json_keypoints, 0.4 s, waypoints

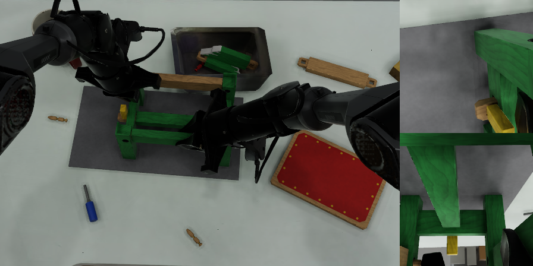R 344 56 88, 7 69 -72, -100 10 0, 14. L 429 154 91, 8 -21 -97, -18 -96 19, 6. Camera -23 23 955, 40 1 -92, 2 -100 0
{"right": {"points": [335.9, -27.0, 175.0, 361.3, 54.0, 88.4, 327.0, 57.3, 88.3]}, "left": {"points": [420.5, 178.8, 207.5, 427.2, 141.3, 93.0, 431.8, 166.0, 88.1]}}

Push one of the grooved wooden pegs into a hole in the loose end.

{"right": {"points": [331.5, -28.1, 171.9, 347.4, 53.1, 84.5, 327.4, 54.7, 84.6]}, "left": {"points": [421.8, 179.4, 208.4, 431.3, 144.8, 93.5, 434.9, 164.1, 89.7]}}
